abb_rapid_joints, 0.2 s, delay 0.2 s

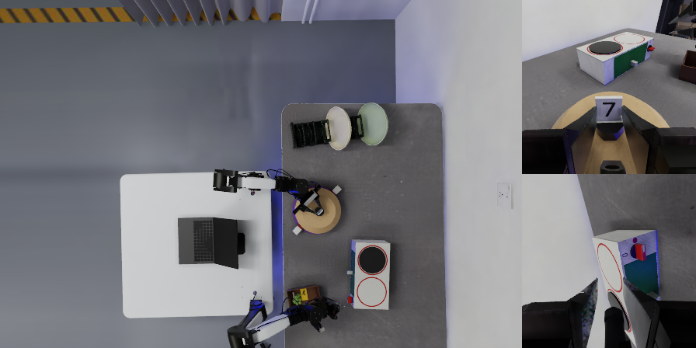R joints 14 69 32 12 14 108, 374 -255 154, 91 -4 -42, -40 23 -89, 28. L joints -5 57 21 11 36 17, 287 166 151, 66 -66 -35, -71 -70 -2, 29. Camera 63 333 2005, -1 0 -100, 100 -2 -1
T_ROB_R: MoveAbsJ [14.1,68.7,32.5,12.1,13.9,108.4], vmax, fine, tool0;
T_ROB_R: g_MoveTo 27.6;
T_ROB_L: MoveAbsJ [-5.3,56.6,21.4,11.2,36.0,17.2], vmax, fine, tool0;
T_ROB_L: g_MoveTo 29.2;

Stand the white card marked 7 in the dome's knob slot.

T_ROB_R: g_MoveTo 28.0;
T_ROB_L: MoveAbsJ [-5.3,56.7,21.2,11.6,36.0,17.2], vmax, fine, tool0;
T_ROB_L: g_MoveTo 48.1;
